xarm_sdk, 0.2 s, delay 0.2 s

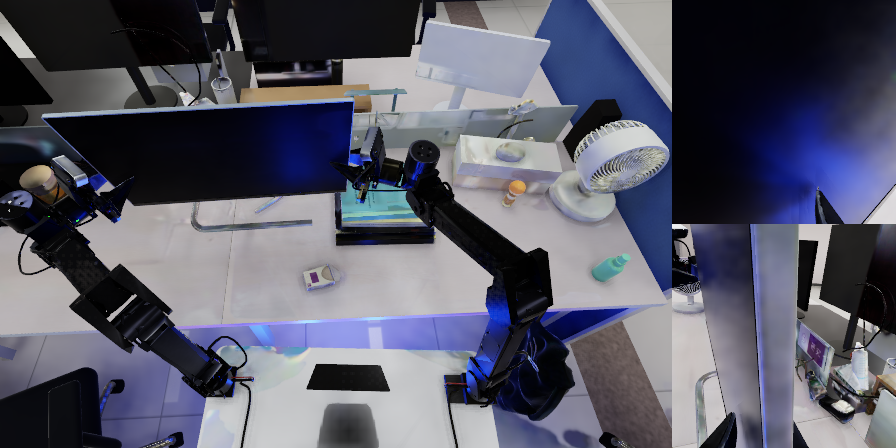R 411 34 347, 25 97 4, 96 -26 11, 20. L 362 501 341, 81 -58 -3, -58 -81 -11, 48. Camera -129 20 957, 52 2 -85, 3 -100 -1
right.set_servo_cartesian([410.8, 34.4, 346.9, 70.4, -83.2, -175.2])
right.set_gripper_position(191)
left.set_servo_cartesian([361.8, 500.9, 340.9, -104.6, -83.5, -111.1])
left.set_gripper_position(465)

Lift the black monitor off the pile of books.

right.set_servo_cartesian([413.0, 59.4, 335.6, 50.2, -77.9, -158.5])
right.set_gripper_position(0)
left.set_servo_cartesian([356.2, 528.1, 292.4, -108.4, -83.3, -106.7])
left.set_gripper_position(11)
